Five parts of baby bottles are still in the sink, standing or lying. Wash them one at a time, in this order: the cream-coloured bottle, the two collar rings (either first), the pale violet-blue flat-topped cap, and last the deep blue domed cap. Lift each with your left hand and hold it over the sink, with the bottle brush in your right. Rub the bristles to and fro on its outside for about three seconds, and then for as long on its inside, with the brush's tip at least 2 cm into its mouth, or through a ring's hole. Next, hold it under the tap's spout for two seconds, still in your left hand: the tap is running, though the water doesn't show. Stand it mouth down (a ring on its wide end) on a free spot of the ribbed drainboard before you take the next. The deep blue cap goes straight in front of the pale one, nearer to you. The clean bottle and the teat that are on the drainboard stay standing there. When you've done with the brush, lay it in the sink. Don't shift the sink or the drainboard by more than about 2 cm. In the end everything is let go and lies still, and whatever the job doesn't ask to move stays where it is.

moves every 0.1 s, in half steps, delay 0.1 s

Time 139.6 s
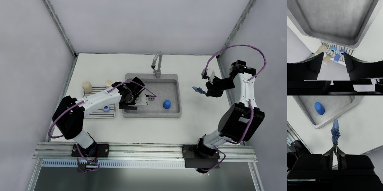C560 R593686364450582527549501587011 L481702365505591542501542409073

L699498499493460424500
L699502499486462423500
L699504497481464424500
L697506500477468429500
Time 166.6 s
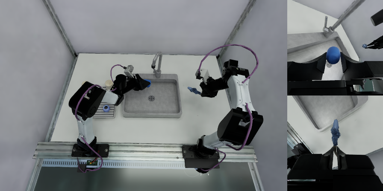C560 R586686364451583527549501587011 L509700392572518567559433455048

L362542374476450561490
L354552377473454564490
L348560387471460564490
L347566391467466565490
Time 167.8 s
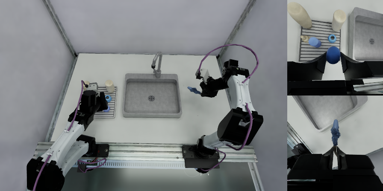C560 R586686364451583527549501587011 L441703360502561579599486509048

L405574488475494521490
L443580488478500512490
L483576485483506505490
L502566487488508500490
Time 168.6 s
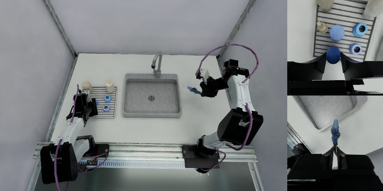C560 R586686364451583527549501587011 L424720355488574566598500518048

L505504503
L504506501
L504506499
L504506497
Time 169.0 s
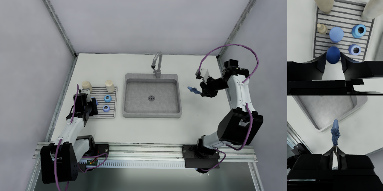C560 R586686364451583527549501587011 L424720356489573567599500517048

L502506498
hold
hold
hold
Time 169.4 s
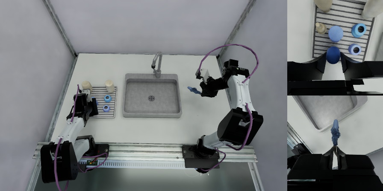C560 R586686364451583527549501587011 L425721355490574566599499516048

hold
L500508500494500501490
L500516500488500500490
L500518502486500498490
L499512504488500500490
L498498511496500501523
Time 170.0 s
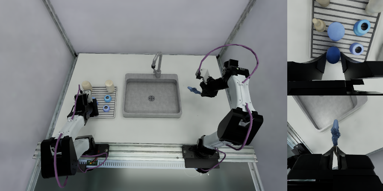C560 R586686364451583527549501587011 L425724355490577562599499516048

L500500502496500501523
L500500498496500501522
hold
L500496500
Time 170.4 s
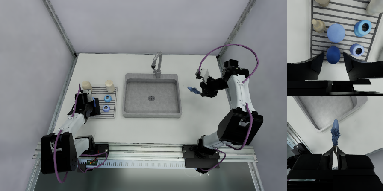C560 R586686364451583527549501587011 L425725355490578561599500516069

L500496500
L500496500
L500496500
L500494502
L501494504
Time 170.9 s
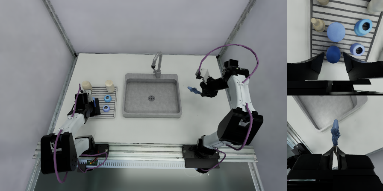C560 R586686364451583527549501587011 L425725355490579560599500516069

L499492506
L499494506
L498498502
L500500502
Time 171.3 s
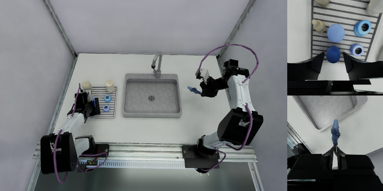C560 R586686364451583527549501587011 L425724355490579561599500516069

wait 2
R480508514506488501490 L504496467486500498500
R460516527514476500490 L507492436471500497500
R421534534516460501490 L509444433475500496500
R390554532516448501490 L506404442486498498500
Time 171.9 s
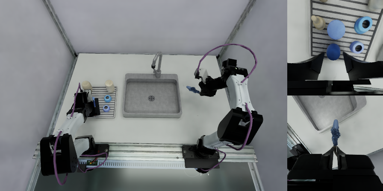C560 R583686366450582527545497589011 L425722352491582556599500516069

R365572520509446503490 L504368463498500498500
R356578513504448501490 L502356475504500499500
R351570516502456502490 L502388479500500500500
R349564519500464502490 L503418481498500500500
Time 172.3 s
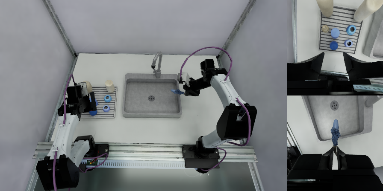C560 R559695369443581513513494599011 L425695352490576564599500516069

R360564523498476502490 L504470477492500499500
R371566529498484502490 L504496477491500497500
R407576527498492502490 L503508483492500499500
R437584523500496500490 L502508487
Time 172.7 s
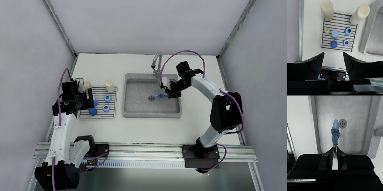C560 R537706369441580500498499600011 L425691350490578562599500516069

R470580515502502498490 L501506494
R492580503500504498490 L501502496
R505572495
R506562497
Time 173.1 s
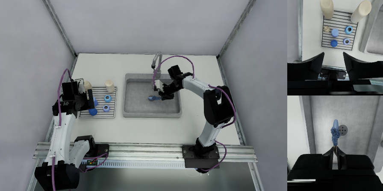C560 R533716371440580499498499600011 L425691349490579561599500516069

R507552495499502496490
R508550490497502494490
R510540488495502495490
R510532488495502495490
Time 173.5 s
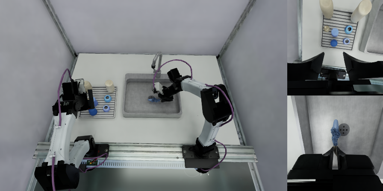C560 R533721371440580499498499600011 L426692349490579561599500516069

R508524488497502494490
R508520488497502494490
R510520488497502494490
R510518488497500494490
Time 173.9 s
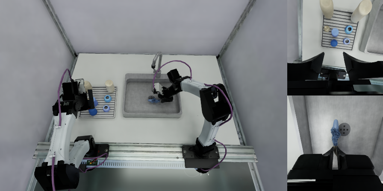C560 R533723371440580499498500600011 L425692349490579561599500516069

R507514493
R506508497
R504506499
R504506499
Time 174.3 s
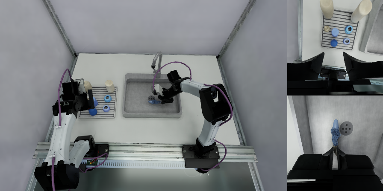C560 R534724370441581498498501600011 L425692349490579561599500516069

R504504499
R504504499
R504504499
R504504499
R504504499
R502504498
R502504498
R502504498
R504502497
R502502498
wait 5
R502498498
R502496498
R502496498
R500496498
R500496498498500500526
R500496498498500500526
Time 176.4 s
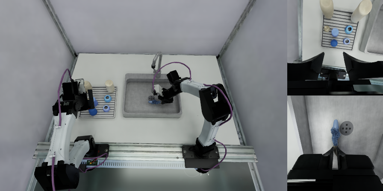C560 R534724370442581498498500600012 L425692349490579561599500516069

R500494498498502500523
R496488503
R495486505
R495486505
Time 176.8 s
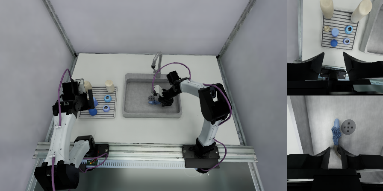C560 R534725369443582497498503600035 L425692349490579561599500516069

R495486505
R502472489496500501500
R508458474489500498500
R509424472487500496500
R506390477489500498500
R495348505505500503534
R488326522516500507534
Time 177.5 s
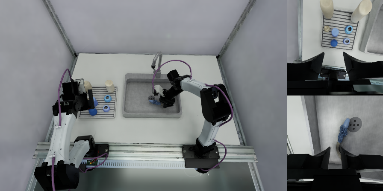C560 R536716365446583490498511599044 L425692349490579561599500516069

R486346525518500509525
R490374522516500507500
R495424509509500505500
R496454501505500503500
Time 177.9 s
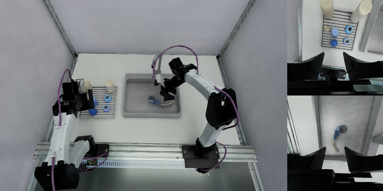C560 R534698369443582496498503600069 L425692349490579561599500516070

R498470500505500503500
R497472505507500505500
R495470509509500505500
R494470509509500505500
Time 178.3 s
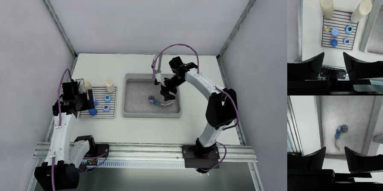C560 R535698368444583495498505600069 L425692349490579561599500516070

R494470509509500505500
R494474509509500505500
R497482507507500503500
R498494502
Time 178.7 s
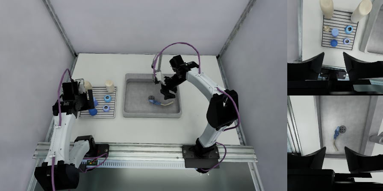C560 R534695369443582498498501600069 L425692349490579561599500516070

hold
R498504500
R498504500
R498504502
R498504502
R498504502
R498504502
R498504502
R498504502
R498504502
hold
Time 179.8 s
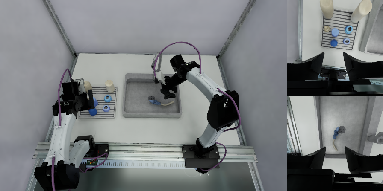C560 R534694370442582499498500600069 L425692349490579561599500516070

hold
hold
R502504500
R502504498
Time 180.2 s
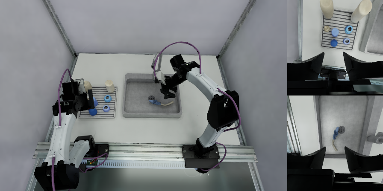C560 R534694370442582499498500600069 L425692349490579561599500516070

R500504498
R500504498
hold
hold
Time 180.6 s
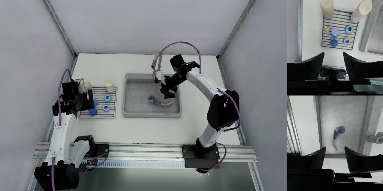C560 R534694370442582499498500600069 L425692349490579561599500516070

hold
hold
hold
hold
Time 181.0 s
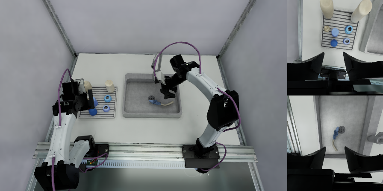C560 R534694370442582499498500600069 L425692349490579561599500516070

done
